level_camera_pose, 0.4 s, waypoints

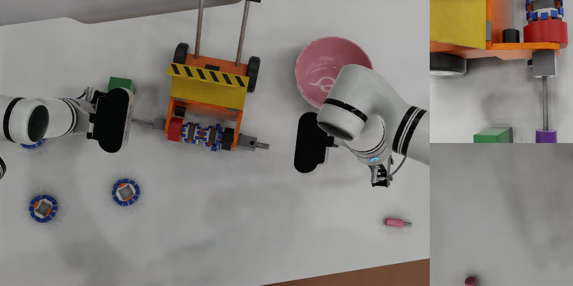R 308 902 189, 44 90 -6, 14 -1 99, 24. L -199 928 298, 17 93 32, -20 35 -92, 20. Camera 975, 0 97 25, 100 0 0
R577725297544590494514499599024 L450732325517593532480535408020

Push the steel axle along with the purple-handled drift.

R563726306525597497516499599024 L444728324514594532486534407000
